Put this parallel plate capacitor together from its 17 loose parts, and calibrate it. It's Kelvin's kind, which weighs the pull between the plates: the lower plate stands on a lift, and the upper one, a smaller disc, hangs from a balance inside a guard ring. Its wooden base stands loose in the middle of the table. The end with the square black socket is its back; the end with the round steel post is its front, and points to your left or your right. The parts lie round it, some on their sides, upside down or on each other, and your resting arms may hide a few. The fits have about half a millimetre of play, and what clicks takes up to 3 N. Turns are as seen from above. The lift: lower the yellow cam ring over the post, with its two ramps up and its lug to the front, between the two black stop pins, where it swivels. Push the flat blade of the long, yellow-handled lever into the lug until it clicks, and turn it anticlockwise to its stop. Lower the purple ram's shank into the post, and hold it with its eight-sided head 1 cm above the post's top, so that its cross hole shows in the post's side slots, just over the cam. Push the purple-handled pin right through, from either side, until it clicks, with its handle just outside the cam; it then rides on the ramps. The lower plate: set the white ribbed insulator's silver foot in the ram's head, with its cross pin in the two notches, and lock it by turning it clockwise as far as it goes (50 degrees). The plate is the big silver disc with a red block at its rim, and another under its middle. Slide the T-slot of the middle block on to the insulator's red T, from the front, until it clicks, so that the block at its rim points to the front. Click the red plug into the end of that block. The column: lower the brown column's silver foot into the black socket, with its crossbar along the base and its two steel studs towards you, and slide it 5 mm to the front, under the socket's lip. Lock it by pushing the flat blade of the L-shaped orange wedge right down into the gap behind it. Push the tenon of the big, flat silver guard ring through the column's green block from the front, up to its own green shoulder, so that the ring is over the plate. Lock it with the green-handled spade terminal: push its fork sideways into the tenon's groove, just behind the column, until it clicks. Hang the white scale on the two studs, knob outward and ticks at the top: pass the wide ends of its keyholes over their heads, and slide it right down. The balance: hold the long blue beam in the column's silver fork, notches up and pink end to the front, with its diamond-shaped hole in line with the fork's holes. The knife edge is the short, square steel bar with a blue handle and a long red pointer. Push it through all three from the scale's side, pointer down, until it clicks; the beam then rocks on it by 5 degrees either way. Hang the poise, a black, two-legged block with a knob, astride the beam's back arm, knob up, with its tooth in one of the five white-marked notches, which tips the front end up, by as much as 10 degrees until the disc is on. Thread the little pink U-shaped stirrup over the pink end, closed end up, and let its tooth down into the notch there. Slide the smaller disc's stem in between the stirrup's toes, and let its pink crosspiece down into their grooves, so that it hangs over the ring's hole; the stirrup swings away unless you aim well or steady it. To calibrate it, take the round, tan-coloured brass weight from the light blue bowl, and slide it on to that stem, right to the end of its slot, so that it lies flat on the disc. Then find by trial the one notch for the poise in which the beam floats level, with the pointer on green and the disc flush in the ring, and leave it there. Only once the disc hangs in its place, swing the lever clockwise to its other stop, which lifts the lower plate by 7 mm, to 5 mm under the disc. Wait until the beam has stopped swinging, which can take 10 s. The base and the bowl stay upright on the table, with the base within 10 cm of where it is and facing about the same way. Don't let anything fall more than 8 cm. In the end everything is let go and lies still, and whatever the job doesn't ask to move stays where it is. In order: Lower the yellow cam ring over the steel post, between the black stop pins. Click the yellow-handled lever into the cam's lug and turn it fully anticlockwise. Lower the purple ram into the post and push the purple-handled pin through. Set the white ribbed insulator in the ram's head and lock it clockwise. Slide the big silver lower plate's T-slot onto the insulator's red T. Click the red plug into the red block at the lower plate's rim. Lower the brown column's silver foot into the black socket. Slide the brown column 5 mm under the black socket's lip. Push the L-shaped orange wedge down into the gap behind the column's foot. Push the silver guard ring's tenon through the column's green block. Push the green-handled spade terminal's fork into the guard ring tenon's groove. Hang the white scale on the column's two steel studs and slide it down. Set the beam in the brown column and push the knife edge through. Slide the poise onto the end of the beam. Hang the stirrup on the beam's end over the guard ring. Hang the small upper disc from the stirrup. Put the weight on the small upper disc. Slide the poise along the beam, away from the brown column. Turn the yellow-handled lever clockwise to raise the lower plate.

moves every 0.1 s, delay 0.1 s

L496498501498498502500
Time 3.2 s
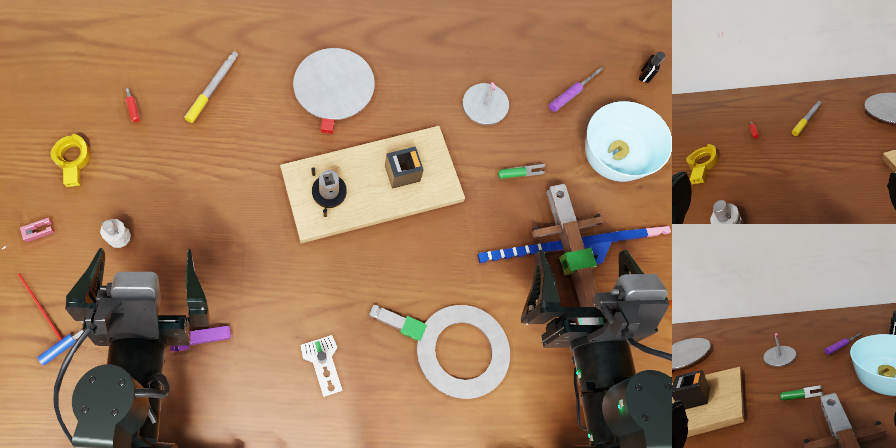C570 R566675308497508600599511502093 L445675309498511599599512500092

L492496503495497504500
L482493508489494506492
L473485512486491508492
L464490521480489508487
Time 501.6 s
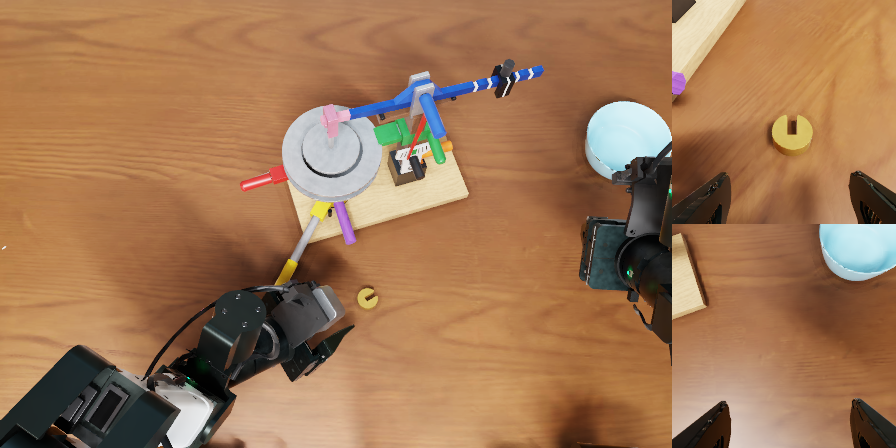C570 R573672312504582557600500493053 L499711299575549544551500414055

R503503498 L499502499
R502502499 L499502499
L499502499
L499502499
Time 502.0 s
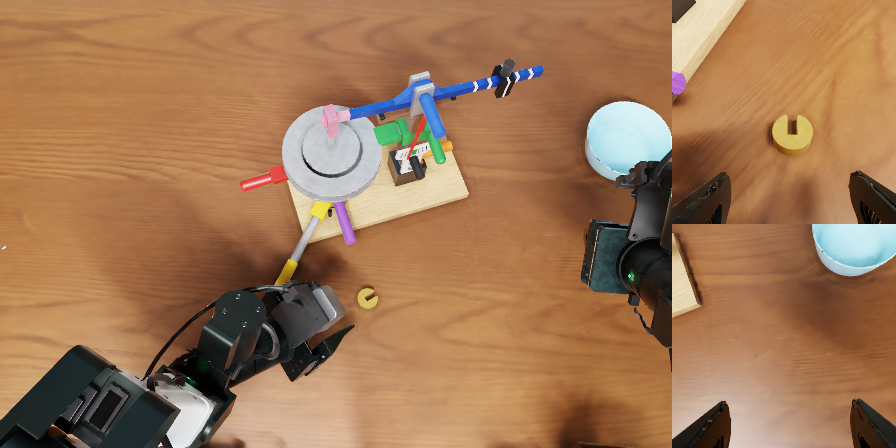C570 R574673312505582557600500491053 L499711299575549544551500414055

L499502499
hold
hold
hold
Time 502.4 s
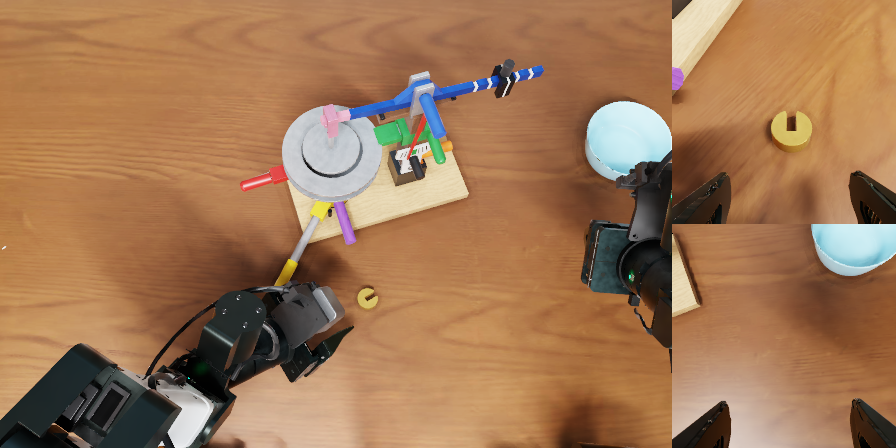C570 R574673312505582557600500491053 L499711299575549544551499414055

hold
L504503504500499500500
L508506507
L514509510
L519507515
L521504518501498498500
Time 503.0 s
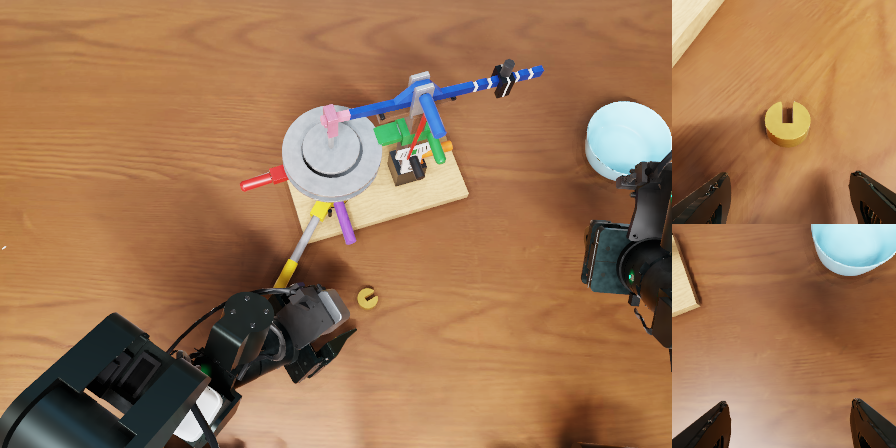C570 R574673312505582557600500491053 L501715300575551543550500413055

L520503516501498498500
L518502514501498498500
L516501513501498498500
L513499511501498497500
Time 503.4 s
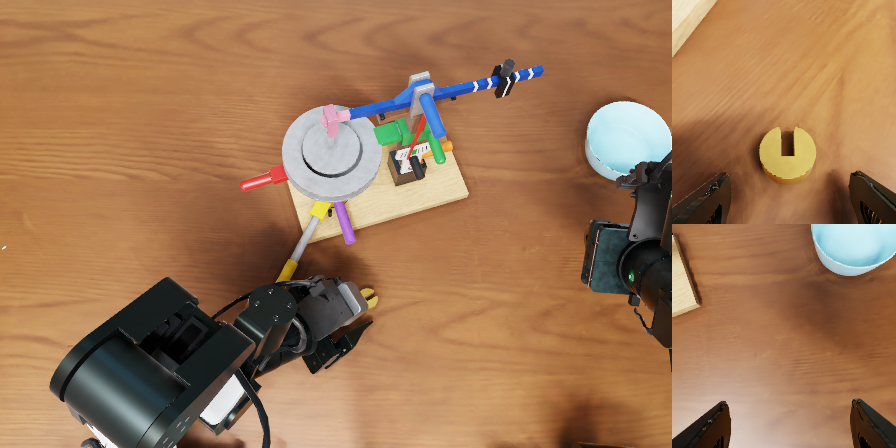C570 R574673312505582557600500491053 L506718303574551543550501413055

L511498510501498497500
L508498508
L507497506
L505497505
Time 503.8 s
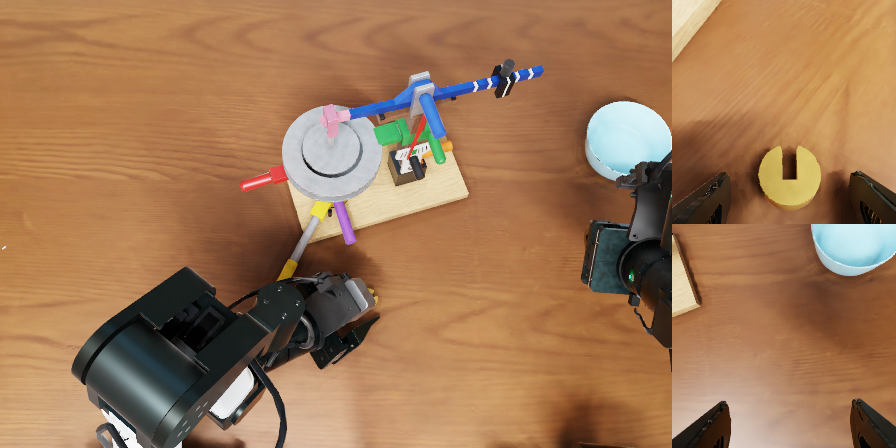C570 R574673312505582557600500491053 L508718304575550544550501413055

L505497505
L505497505
L505497505
L504498504
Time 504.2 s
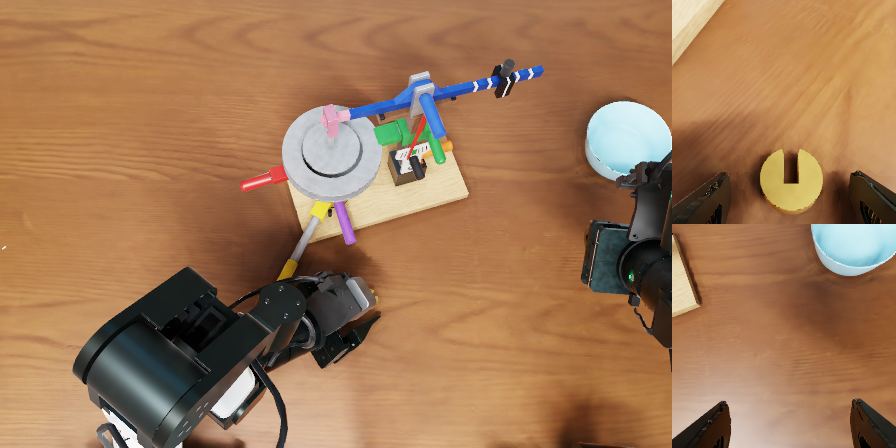C570 R574673312505582557600500491053 L508718305575549545551501414055

L502499502
hold
hold
hold
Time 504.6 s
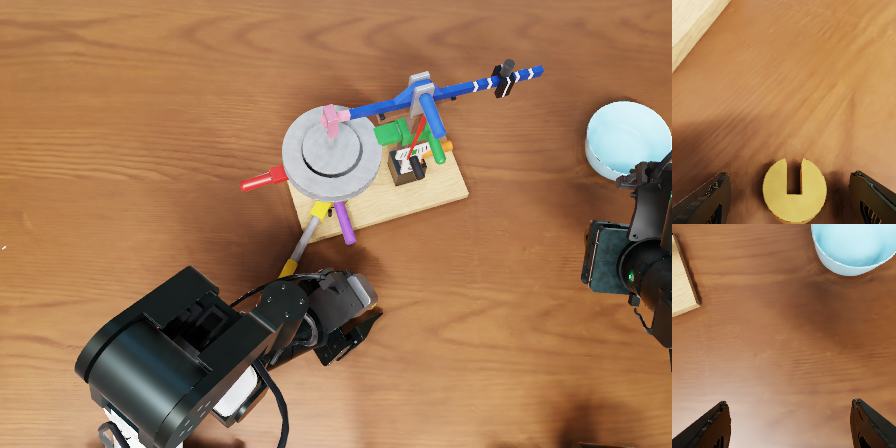C570 R574673312505582557600500491053 L509718305575549545551500414055

L501499500500501500460
L501499500500501500460
L500499500500501500466
L500499500500501500473
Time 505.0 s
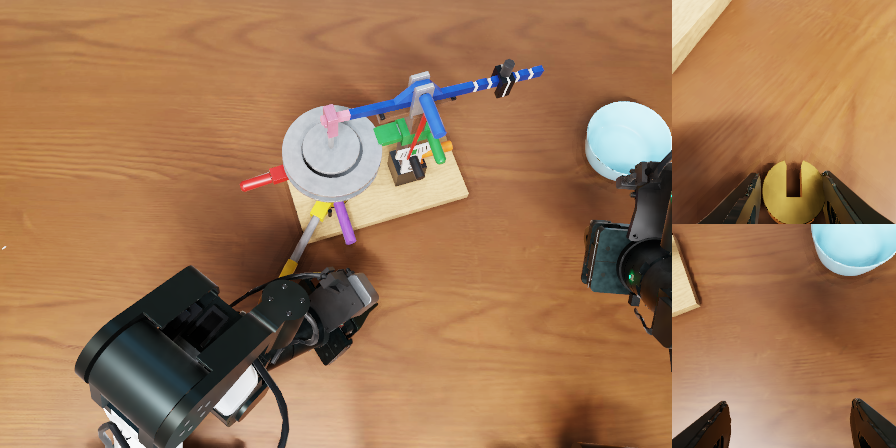C570 R574673312505582557600500491053 L509718305575549545551500414028

L500499500500500500473
L500499500500500500473
hold
hold
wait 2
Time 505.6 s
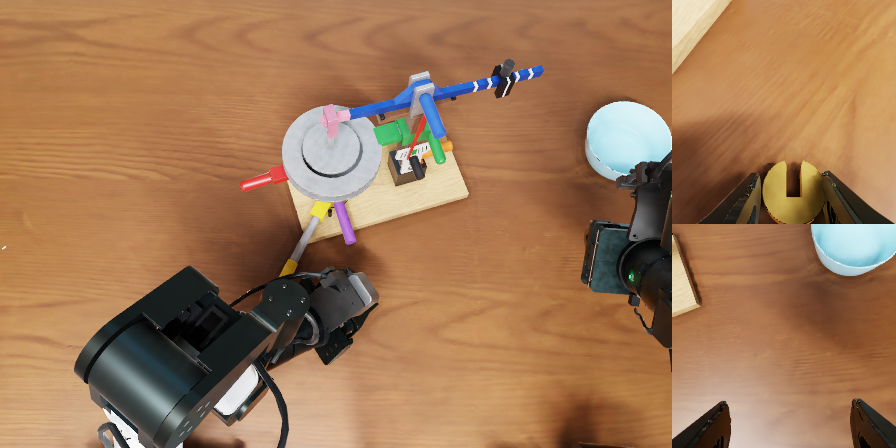C570 R574673312505582557600500491053 L509718305575549545551500414028

L500496500
L500494500
L500487502502500499490
L501480503503499498490
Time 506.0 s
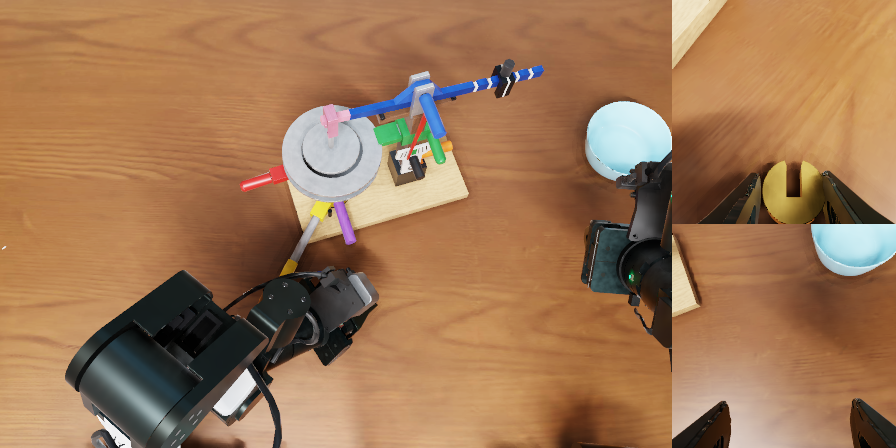C570 R574673312505582557600500491053 L508717305574551544551499414028

R489501502500496502500 L499471508505497497490
R479503504501491503500 L497466513506495497490
R459503510502483506495 L493458520508491496490
R441504514503475509495 L490450527510487495490
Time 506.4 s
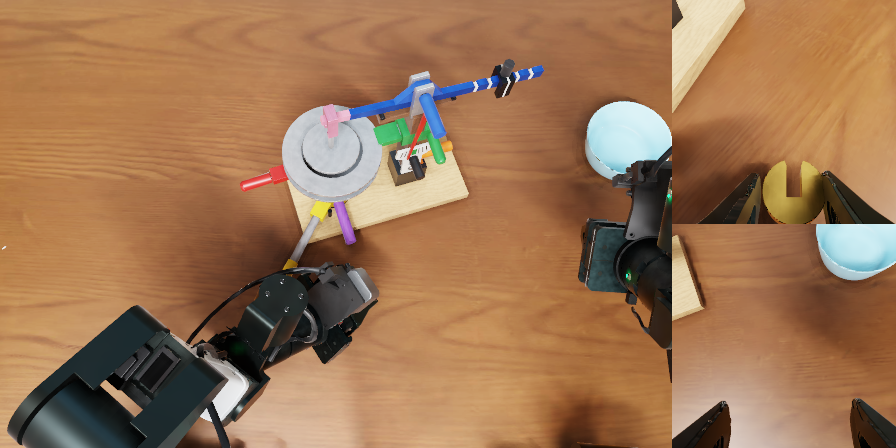C570 R570673314501580559600501496052 L508710305574550546552501415028

R423502515504468512491 L488439534512484493490
R412502512504463513493 L487434537513482492490
R408499508505461513490 L487432535511483492490
R409496505506462513493 L487433533509484492490
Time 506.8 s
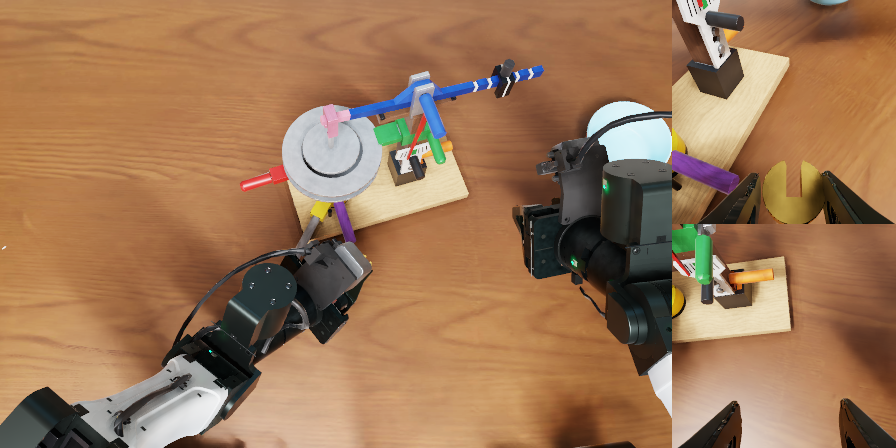C570 R545671321471573562594511531040 L505692313569541559563505423028

R415496500505464512491 L485435534507483492490
R420496496505466512494 L483436535505483492490
R432497492504471510500 L477449537500480495490
R441497489503475508500 L472458538497478497490
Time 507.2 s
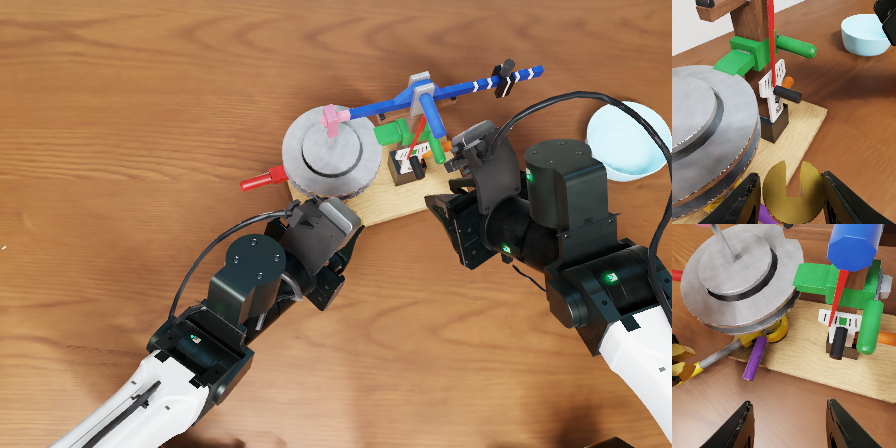C570 R521670324443562554577517561031 L501675321561537569574503433028

R457499490501482505500 L472476537495479499490
R468499493501487503500 L472488535494480501490
R480497496501491502500 L481500531495484501490
R486495497501494502500 L488506528496488502490
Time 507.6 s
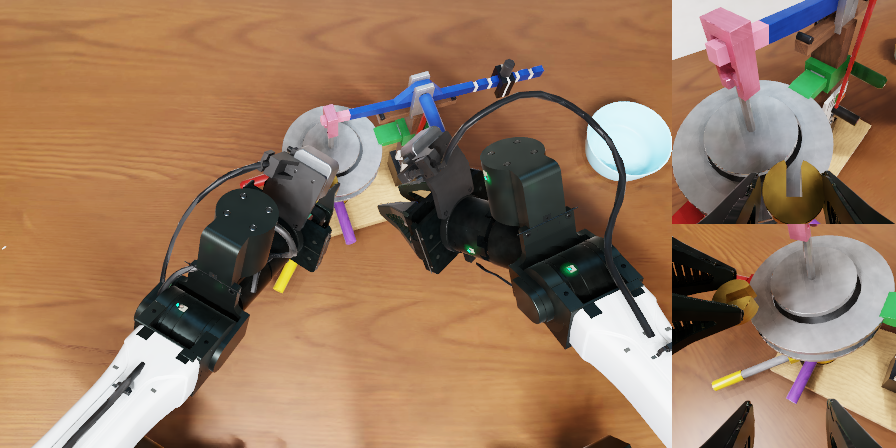C570 R511671322435560547568519571031 L494673331547546576585500447028

R489494498501495502500 L495504523499492501490
R490494498501495502500 L498500521501495500490
R490495498501495502500 L499497517502496499490
R490495498501496501500 L499494516503496499490
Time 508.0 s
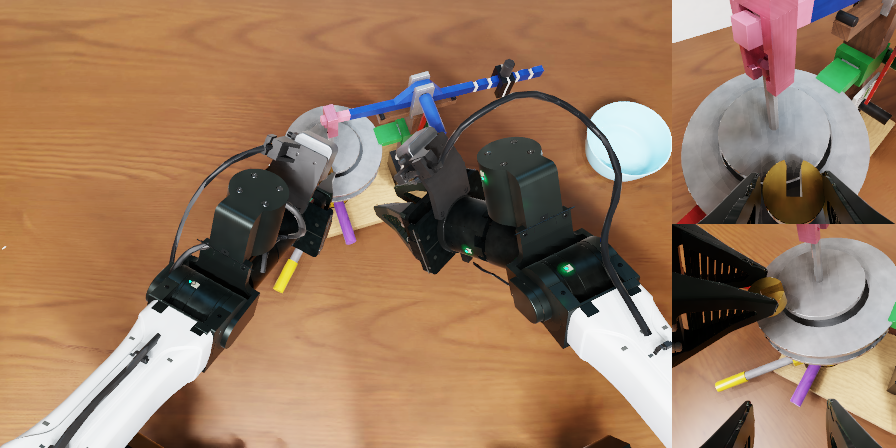C570 R510671321434559546567519572031 L494676334544549575586500450028

R492495499501496501500 L498493514503496498490
R495495500 L497492512503497498490
R497495501 L497492511503497499490
R499497501 L497492511503497499490
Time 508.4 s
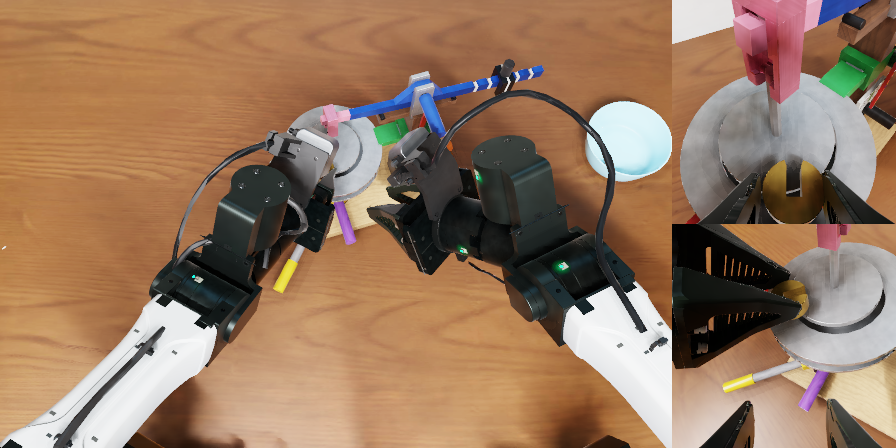C570 R509670321432558544564519574031 L494676335544549576587500450028

R500498501 L498492510503497499490
L498492510503497499490
L498494508502497499490
L497497505
